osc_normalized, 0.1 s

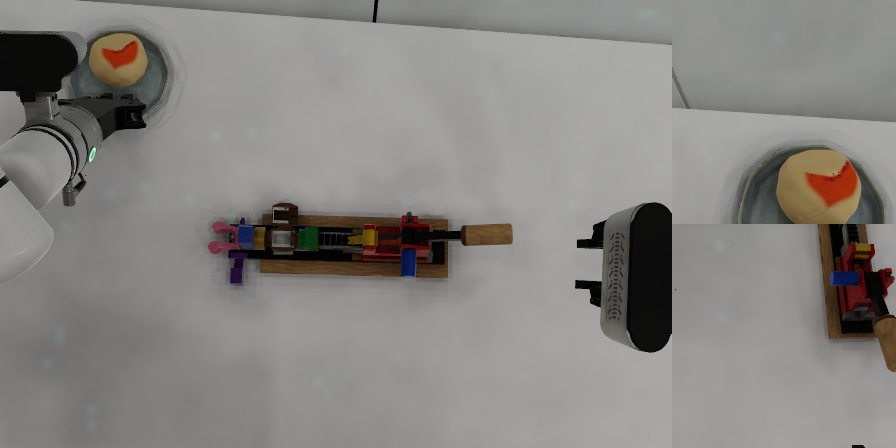R 301 -209 117, 15 29 -95, 99 -1 15, 30. L 466 272 21, 50 -1 -86, -1 -100 0, 15. Camera 159 19 910, 21 1 -98, 5 -100 0

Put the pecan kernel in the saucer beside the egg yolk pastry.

[0.000, 0.000, 0.000, 0.000, 0.000, 0.000, -0.02, -0.002, -0.003, 0.023, 0.000, 0.000, 0.000, 0.49]
